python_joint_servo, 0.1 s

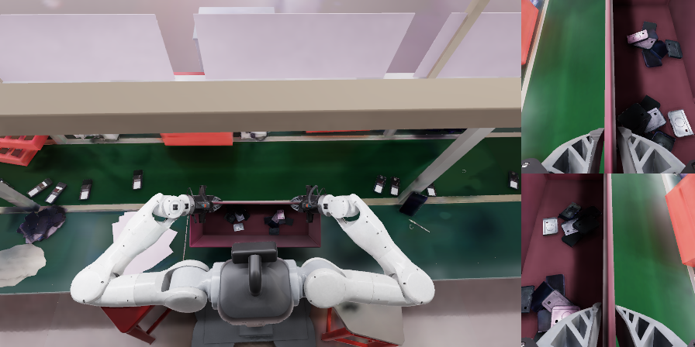R joints -144 -10 148 -133 32 15 51, 340 -171 286, 37 63 -68, 89 -2 46, 10. L joints 108 -3 -110 -130 -32 15 -49, 350 144 284, 33 -65 -69, -88 4 -46, 10. Camera -135 2 1347, 51 -3 -86, -3 -100 1
right.servo_j([-2.509, -0.177, 2.579, -2.319, 0.552, 0.254, 0.894])
right.gripper.move(0.010)
left.servo_j([1.890, -0.053, -1.928, -2.274, -0.560, 0.254, -0.856])
left.gripper.move(0.010)

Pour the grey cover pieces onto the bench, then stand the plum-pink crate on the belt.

right.servo_j([-2.518, -0.237, 2.563, -2.385, 0.440, 0.180, 0.783])
right.gripper.move(0.000)
left.servo_j([1.939, -0.326, -2.032, -2.356, -0.312, 0.251, -0.936])
left.gripper.move(0.000)
